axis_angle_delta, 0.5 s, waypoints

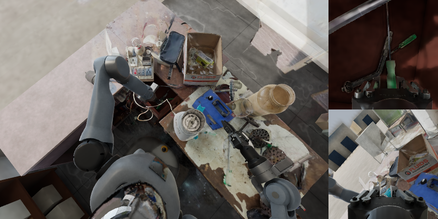R 414 -106 375, 37 87 -33, 52 -49 -70, 23. L 409 276 -194, 17 -20 -97, 6 -98 21, 35. Camera 196 46 1000, 16 13 -98, 63 -78 0

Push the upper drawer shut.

right position: 0.0 0.0 0.0; rotation: 0.01 -0.68 -0.73 0.1; gripper: 2.3
left position: -1.7 2.3 9.3; rotation: 0.75 -0.64 -0.16 3.2; gripper: 2.0
